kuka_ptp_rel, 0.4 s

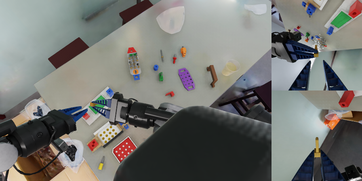R joints 7 -21 29 -121 -11 19 58, 395 -5 223, 82 54 -19, -56 67 -49, 14. L joints -42 54 -33 -100 103 60 -67, 400 42 253, 7 -79 -61, 83 39 -40, 29. Camera 142 -1 886, 28 -23 -93, -64 -76 0

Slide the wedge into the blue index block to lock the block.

R: PTP_REL {A1 0.05, A2 -0.02, A3 -0.01, A4 -0.01, A5 0.01, A6 0.01, A7 0.03}
R: GRIP(0.4)
L: PTP_REL {A1 -0.42, A2 -1.90, A3 -1.50, A4 0.60, A5 -1.91, A6 -1.18, A7 -0.61}
L: GRIP(27.6)
